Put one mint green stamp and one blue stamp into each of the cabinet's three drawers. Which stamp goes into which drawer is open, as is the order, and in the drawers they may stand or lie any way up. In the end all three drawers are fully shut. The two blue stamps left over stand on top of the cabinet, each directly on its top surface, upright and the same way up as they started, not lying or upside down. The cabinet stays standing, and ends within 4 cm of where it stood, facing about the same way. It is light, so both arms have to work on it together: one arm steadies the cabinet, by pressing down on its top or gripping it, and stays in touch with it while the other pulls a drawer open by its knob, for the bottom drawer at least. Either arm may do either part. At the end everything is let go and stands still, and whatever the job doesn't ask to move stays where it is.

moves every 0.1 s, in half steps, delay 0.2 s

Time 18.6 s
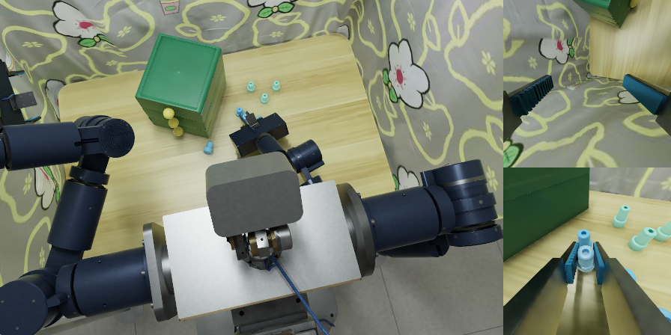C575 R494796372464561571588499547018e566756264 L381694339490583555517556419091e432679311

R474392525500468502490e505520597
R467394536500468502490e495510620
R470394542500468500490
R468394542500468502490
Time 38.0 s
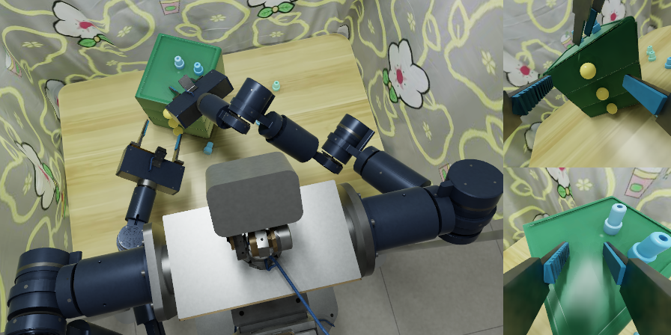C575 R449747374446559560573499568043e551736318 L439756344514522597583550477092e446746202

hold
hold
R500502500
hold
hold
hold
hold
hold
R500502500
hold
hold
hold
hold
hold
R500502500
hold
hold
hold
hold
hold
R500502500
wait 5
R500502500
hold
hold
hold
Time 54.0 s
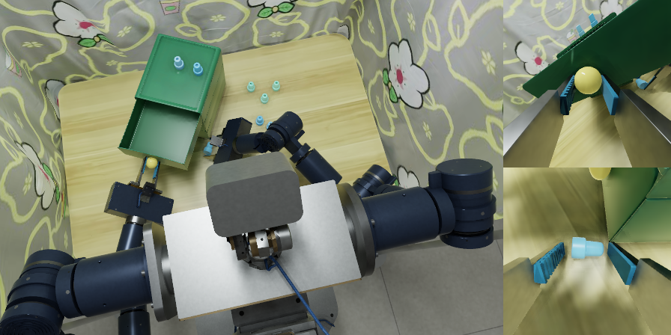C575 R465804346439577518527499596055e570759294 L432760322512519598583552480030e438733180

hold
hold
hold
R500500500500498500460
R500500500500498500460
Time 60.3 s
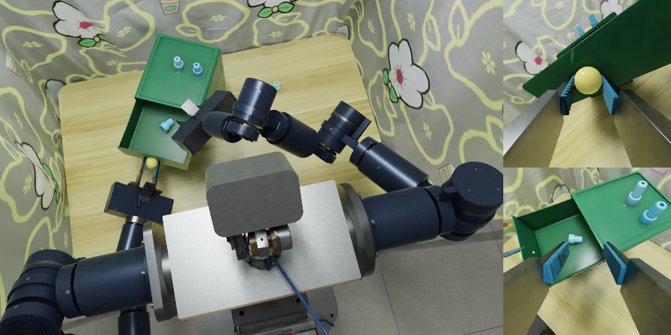C575 R457739347451577541564500577043e545726322 L431760322511519598583552480030e438733180

hold
hold
R523504542497510503500e514512503
R585518634494532509500e546540514
R652540700494552507500e574560519
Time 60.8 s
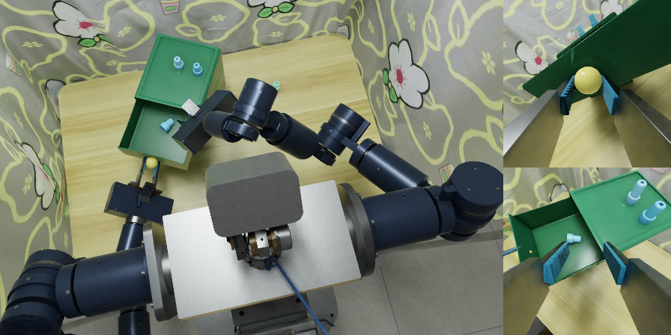C575 R458739348451577541565500576043e546728322 L431760322511519598583552480030e438733180

R646544662497544503500e565552513
R570524569498520500500e530524503
R515506514
hold
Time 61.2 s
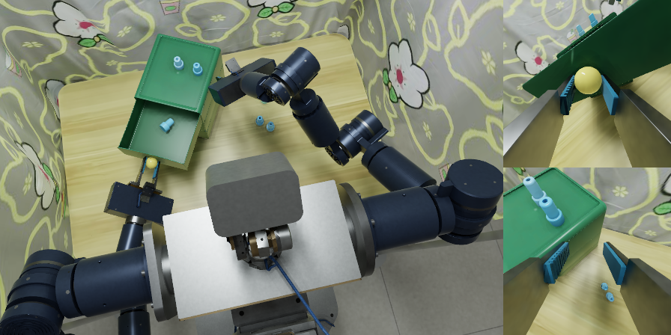C575 R483745380461576552583505555043e557736324 L431760322511519598583552480030e438733180

hold
hold
R504518509e510512494
R522566532500506500500e532538485
R544624551500510498500e558564470
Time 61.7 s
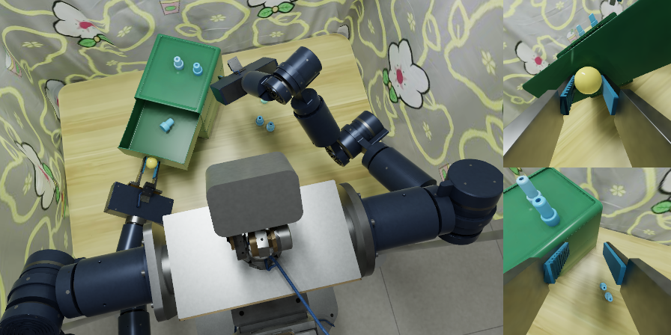C575 R483746380461576552583505555043e558738323 L431760322511519598583552480030e438733180

R568664554501512496500e578578456
R579674540501510494500e584576447
R577656522502508492500e574560447
R554602506501504494500e549536464
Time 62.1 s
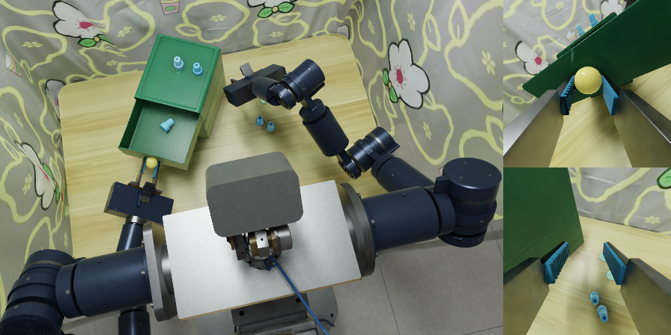C575 R493771390466576555587504549043e568749317 L431760322511519598583552480030e438733180

R522538501e520514486
R504510501
hold
hold
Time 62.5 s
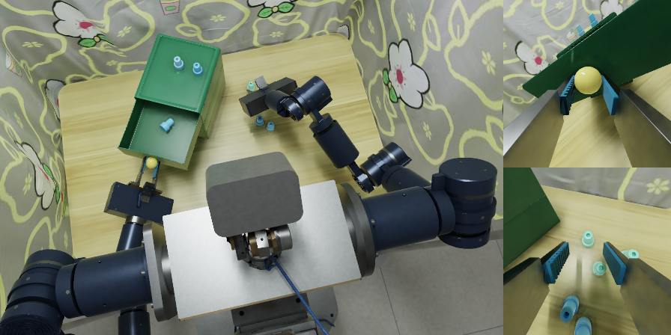C575 R502790392470577556588500547043e578757311 L431760322511519598583552480030e438733180

hold
R497506505e500498502
R487524520e497494512
R480542534e497488524
R480548543e496486528
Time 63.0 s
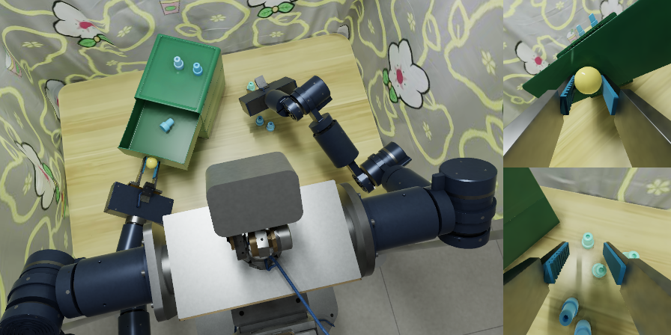C575 R502791393470577556588500547043e578756312 L431760322511519598583552480030e438733180

R487544540e494486525
R493528529e496490518
R497510512e498496508
hold
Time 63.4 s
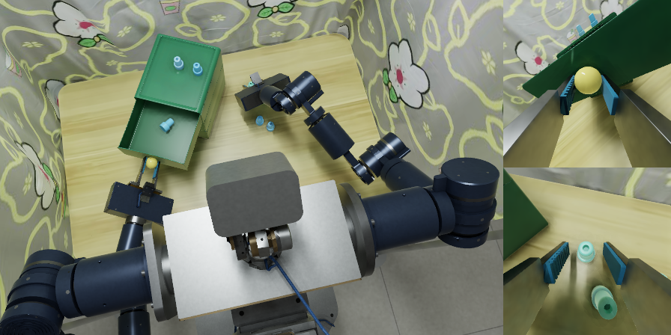C575 R499800401471577556588499547043e577754316 L431760322511519598583552480030e438733180

hold
hold
hold
R500500500500500500460
R500500500500500500460
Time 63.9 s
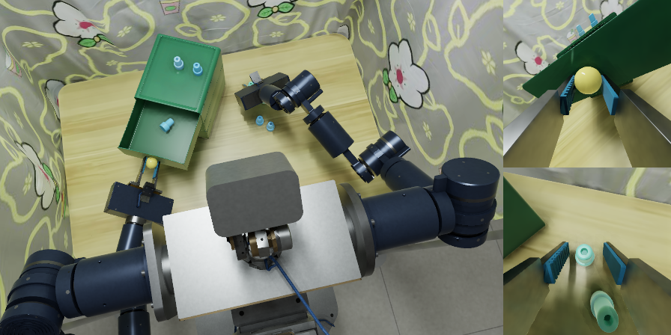C575 R499801402471577556588499547043e577753317 L431760322511519598583552480030e438733180

R500500500500500500475
R500500500500500500483
R500500500500500500483
R500500500500500500483
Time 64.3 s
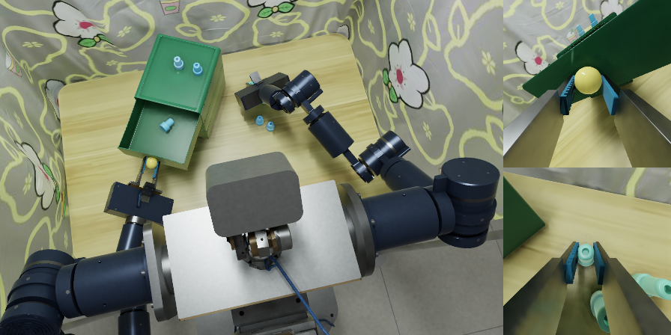C575 R499801402471577556588499547018e577753317 L431760322511519598583552480030e438733180

R504466493
R509432486
R504412466500484500490
R499404451500468500490
R489412438500466500490
R477422429500466500490
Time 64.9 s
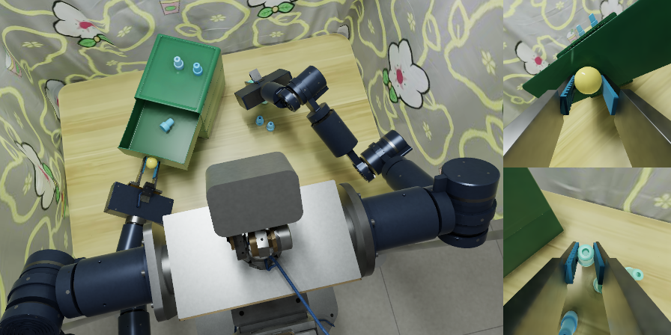C575 R498787396465577553584499555018e578753318 L431760322511519598583552480030e438733180

R466426423500464500490
R462428424500464502490
R456428424500464502490
R451426427500464500490
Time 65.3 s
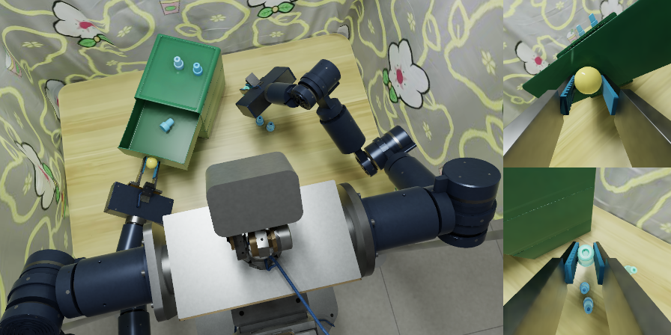C575 R493770381453577543567499575018e579751322 L431760322511519598583552480030e438733180

R446426430500462500490
R444426432500462500490
R441424435502470500490
R436426438502474500490
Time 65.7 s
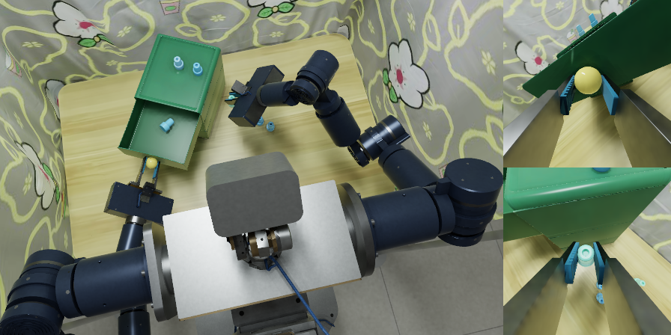C575 R483754366443577528543499590018e571744327 L431760322511519598583552480030e438733180

R433426442500486500490
R434426448e419446480
R429426453e416442471
R423426452
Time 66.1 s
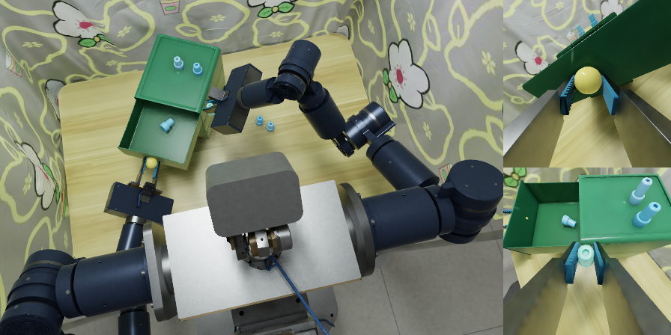C575 R469739353439577520530499595018e558733329 L431760322511519598583552480030e438733180

R455456471
R490486492
hold
hold
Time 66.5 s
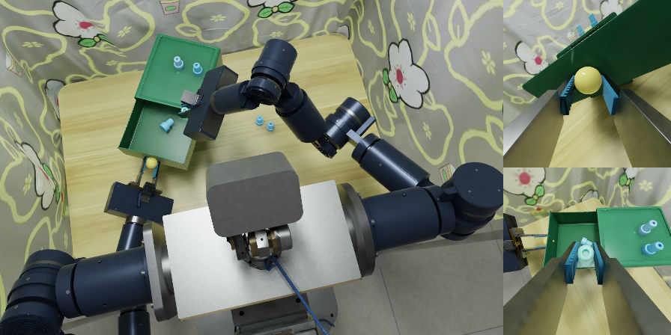C575 R457727345439577519529499596018e545723325 L431760322511519598583552480030e438733180

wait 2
R490514498e502508498
R467548493e506520491
R444590483e509534486
R434620473e513542480
R440630468e515542479
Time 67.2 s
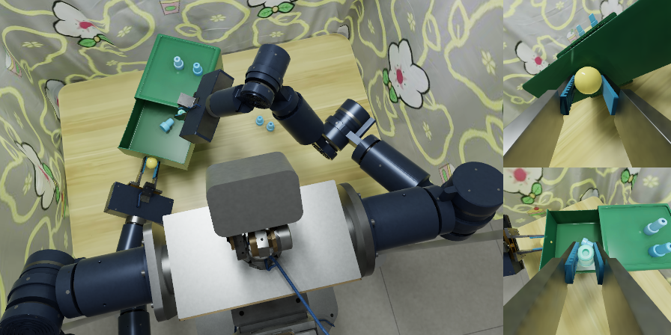C575 R452734344439577520530499595018e546725324 L431760322511519598583552480030e438733180

R453614471e513536480
R474574480e509522488
R492528490e505510495
R498506498
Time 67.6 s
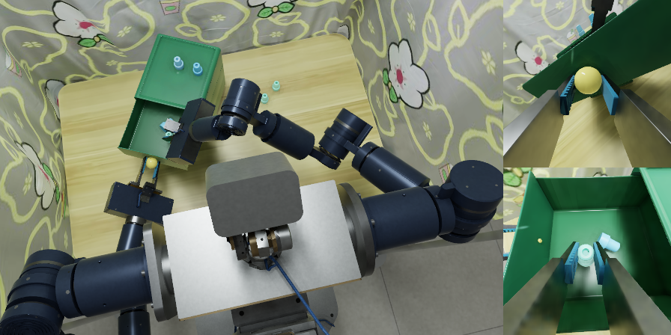C575 R441758339439577520530499595018e548733320 L431760322511519598583552480030e438733180

hold
hold
hold
R500500500500498500526
R500500500500498500526
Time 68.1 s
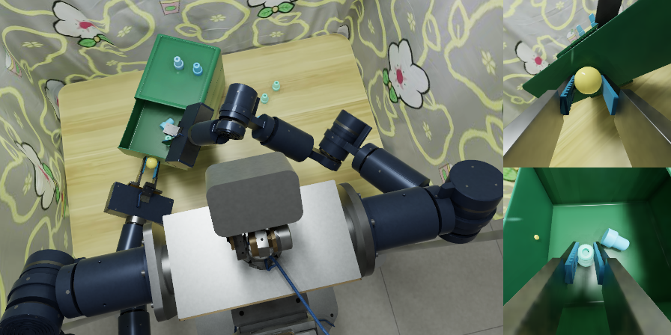C575 R441760338439577519530499595018e549734320 L431760322511519598583552480030e438733180

R500500500500500500515
hold
hold
hold
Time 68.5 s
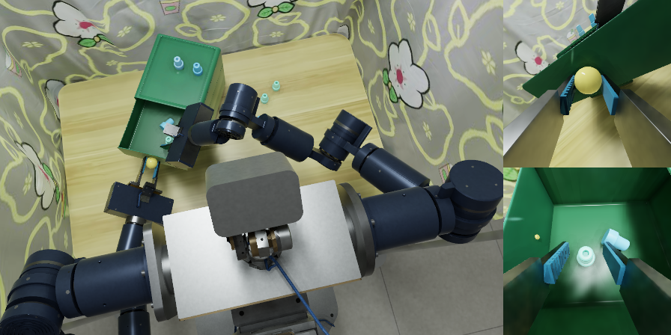C575 R441760338439577519529499596043e549733320 L431760322511519598583552480030e438733180

R506476499
R511452496
R511424523504512511500
R511404550509524523500e503504497
R508412576511528525500e501506494
R501428586509528523500
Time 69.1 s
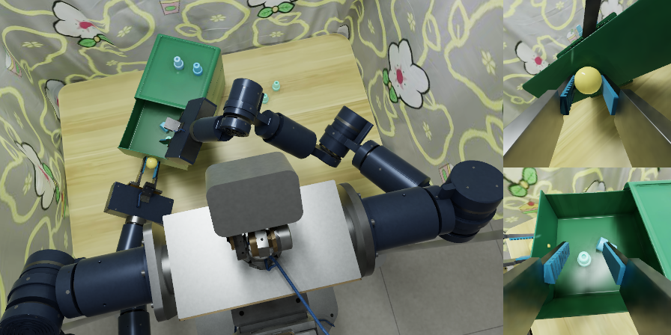C575 R442748341436573524535499594043e549731322 L431760322511519598583552480030e438733180

R497428594508520518500
R497428594507514514500
R500458555505508507500e493484505
R501488515e492498490
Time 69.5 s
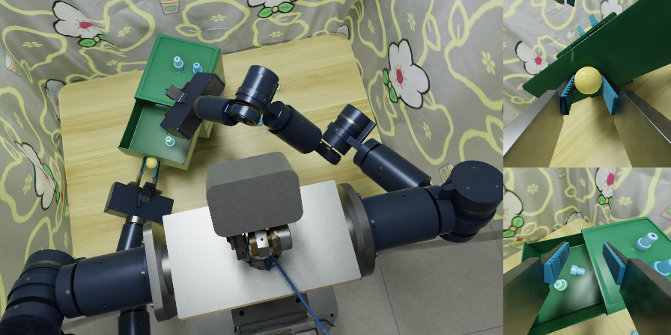C575 R443732358431561540550500586043e549730323 L431760322511519598583552480030e438733180

hold
hold
hold
hold
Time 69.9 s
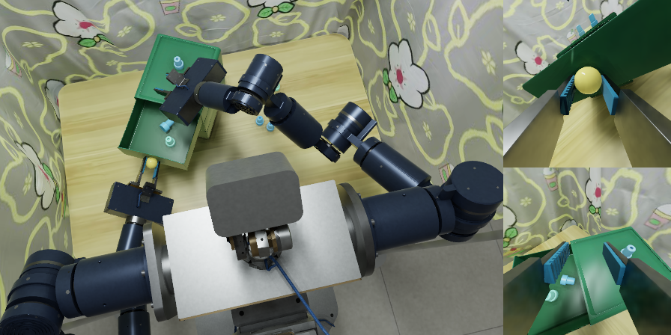C575 R443728364431558543553500585043e549730324 L431760322511519598583552480030e438733180

R507534522e518516504
R526600559e554550508
R536620566e562558506
R522562530e531528501
R507516506
hold
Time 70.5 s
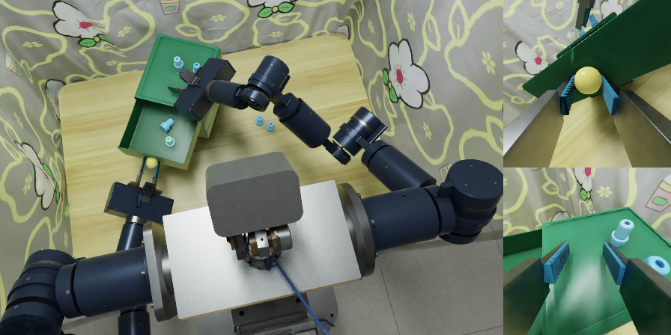C575 R448745374432559543553500585043e557737325 L431760322511519598583552480030e438733180

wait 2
R500502500
R500504500
R502504500
R502504500
R502506500e491506484
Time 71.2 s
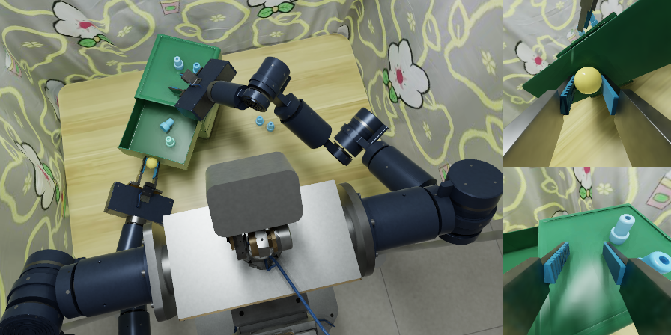C575 R448746374432559543553500585043e558738324 L431760322511519598583552480030e438733180

R502506500e490506479
R500504498
R500504498
R502504500
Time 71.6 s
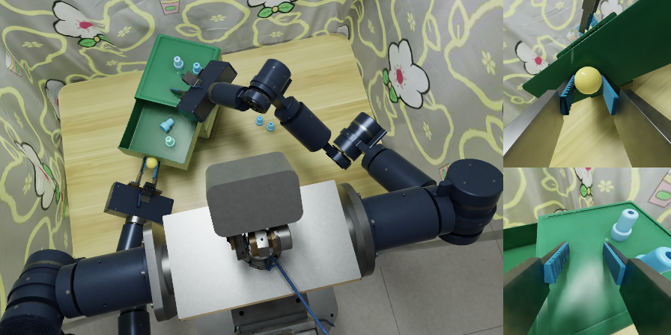C575 R449747374431559543553500585043e558739322 L431760322511519598583552480030e438733180

R502506500
R502504500
R500500500
hold
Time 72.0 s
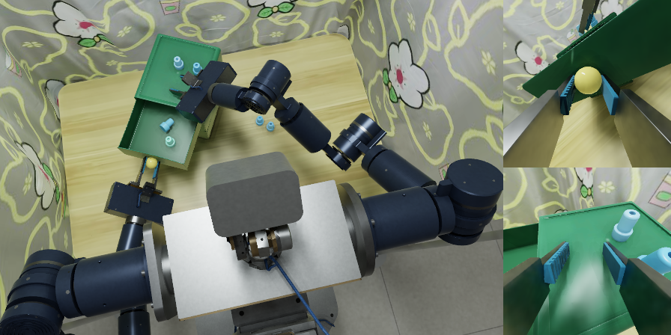C575 R448747374431558543552500585043e558740322 L431760322511519598583552480030e438733180

hold
hold
R502502500
R502504500
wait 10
R500502500
hold
hold
hold
hold
hold
R500502500
hold
hold
hold
hold
hold
R500502500
hold
hold
hold
hold
hold
L501500504e497506503
L503500515e503512513
L506500528502500502490e513520525
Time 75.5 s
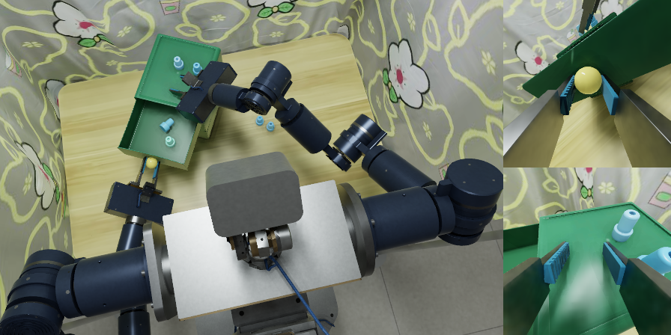C575 R448747374431558543552500585043e558740321 L431760323511519598583552480030e438733181

L509498541e520528539
L511498552501500504490e524532548
L515498561503502507490e528534560
L516500565501502506490e530534566
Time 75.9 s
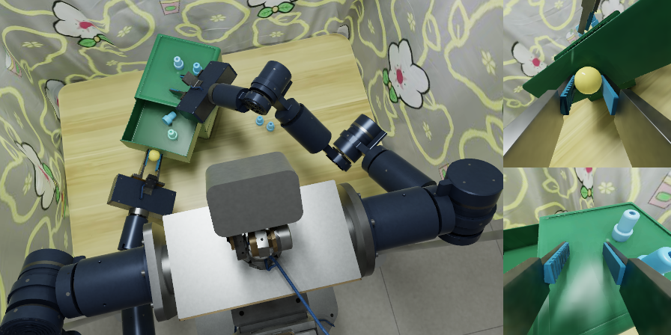C575 R448747374431558543552500585043e558740321 L433760329511518598583552481030e440737186

L517500569e529530570
L517500569499500506490e529526570
L516498565497500503490e526520567
L516498563497500503490e524516565
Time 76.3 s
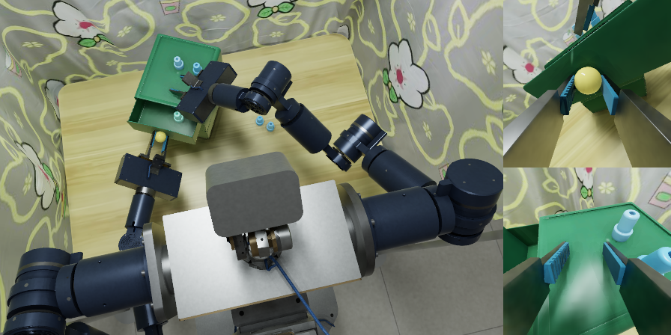C575 R448747374431558543552500585043e558740321 L437760343512519598582554480030e446744200

L514500555495498503490e522510558
L512498546e518506549
L509498535e514504538
L504498519498500500490e507502522
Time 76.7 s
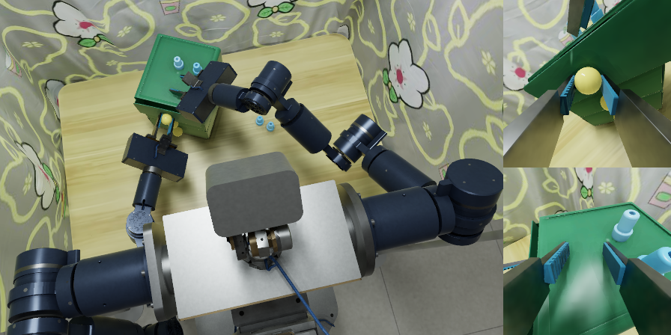C575 R448747374431558543552500585043e558740321 L440760355510522597581554479030e451747212

L503498507e502500509
hold
hold
hold
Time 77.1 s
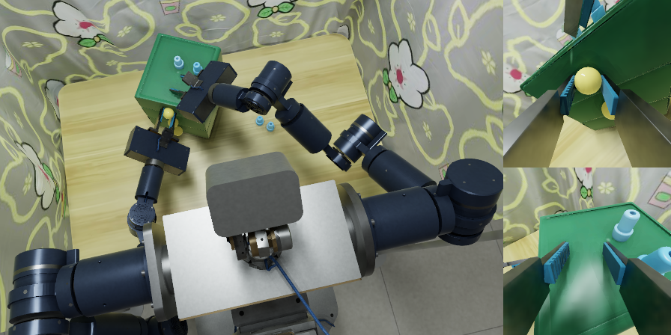C575 R448747374431558543553500585043e558740321 L441760359510523597581554479030e453747217

hold
L500500500500500500533
L500500500500500500533
L498500502500500500524
L498500500
hold
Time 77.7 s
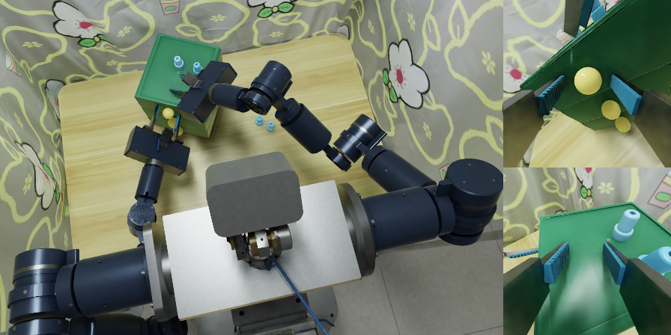C575 R448747374431558543553500585043e558740321 L441760359510523597581554479061e453747217

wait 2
L499500496
L498500489
L497502487
L496502489e479510483
L497500493e480510489
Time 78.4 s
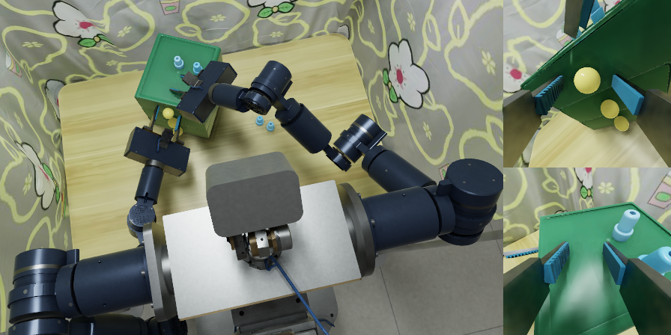C575 R448747374431558543553500585043e558740321 L441760358510523597582554479062e452747216

L500484484
L502470474
L502482482
L501496494
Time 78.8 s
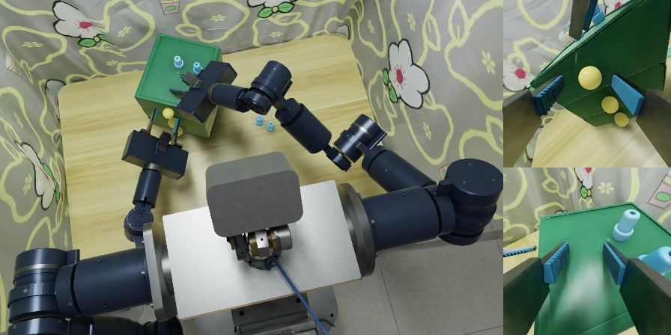C575 R448747374431558543553500585043e558740321 L440758355510523597581554479062e451748213

hold
hold
L498506500499500496500e498502500
L497520495493500486500e497504503
L496536491488500473500e497504505
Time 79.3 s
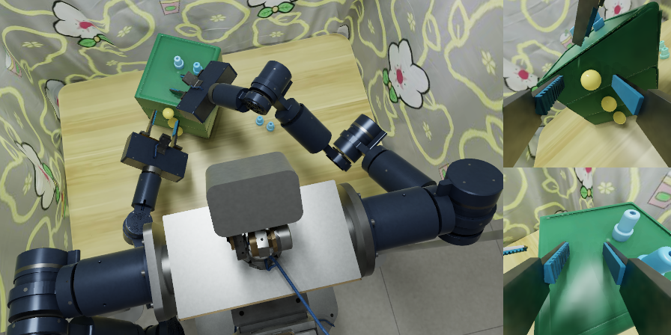C575 R448747374431558543553500585043e558740321 L440756353510523597582554479062e452746211

L495548487484500463500e494506507
L494550482481498459500e494506509
L492552480479498458500e492508508
L492546480480498461500e492508508
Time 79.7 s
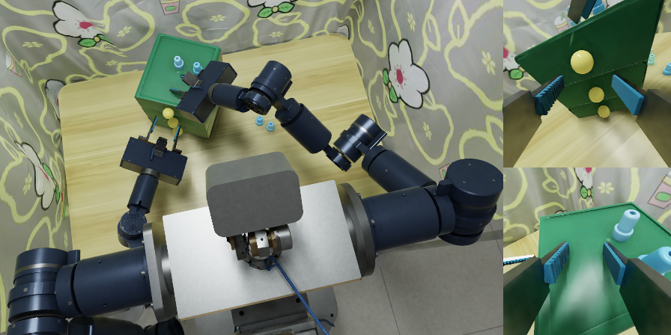C575 R448747374431558543553500585043e558740321 L440765351516530594592531475062e451747212

L494534482482498469500e494506507
L496520489490498481500e497502503
L499508496497498493500e500500500
hold
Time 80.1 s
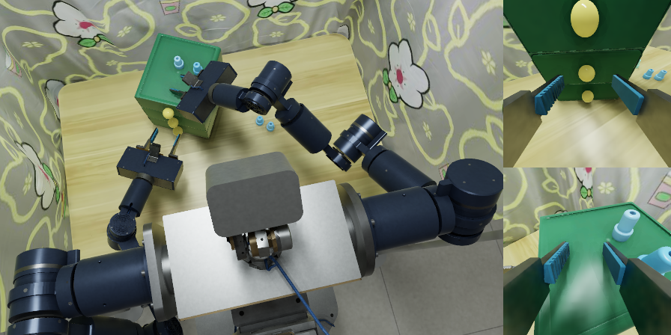C575 R448747374431558543553500585043e558740321 L438773347523537590597502474062e450748214

hold
hold
hold
R500502500
